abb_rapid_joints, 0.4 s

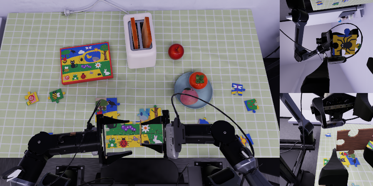R joints 22 68 -41 84 61 -113, 167 -19 263, 4 95 -30, 100 -2 8, 56. L joints -17 60 -39 -89 67 -66, 158 35 311, 8 -99 -12, 99 7 14, 79. Camera 149 -3 848, 25 -1 -97, -2 -100 0
T_ROB_R: MoveAbsJ [22.1,68.4,-40.8,84.2,61.4,-112.8], vmax, fine, tool0;
T_ROB_R: g_MoveTo 56.1;
T_ROB_L: MoveAbsJ [-16.6,60.1,-39.2,-89.0,66.5,-65.9], vmax, fine, tool0;
T_ROB_L: g_MoveTo 79.3;

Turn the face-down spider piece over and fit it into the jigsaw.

T_ROB_R: MoveAbsJ [22.2,68.0,-40.8,84.2,61.6,-112.8], vmax, fine, tool0;
T_ROB_R: g_MoveTo 49.6;
T_ROB_L: MoveAbsJ [-17.9,61.5,-39.7,-90.0,66.2,-64.8], vmax, fine, tool0;
T_ROB_L: g_MoveTo 80.1;
